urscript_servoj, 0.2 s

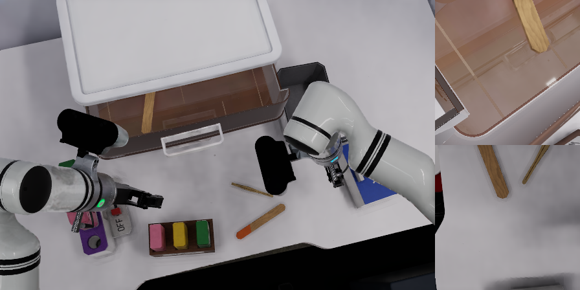R joints 46 110 -119 -67 30 97 -46, 325 -232 103, 2 -31 -95, 100 4 1, 63. L joints -35 -118 81 91 -32 -106 9, 326 131 169, 8 -28 -96, -51 -83 21, 63. Camera 159 27 978, 27 -6 -96, -21 -98 0
servoj([0.8086, 1.9132, -2.0796, -1.1624, 0.5265, 1.6942, -0.8062]) # right
rq_move(0) # right
servoj([-0.6151, -2.0647, 1.4189, 1.5863, -0.5590, -1.8551, 0.1614]) # left
rq_move(0) # left

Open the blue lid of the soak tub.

servoj([0.6406, 1.8555, -2.1028, -1.3463, 0.4315, 1.7426, -0.8893]) # right
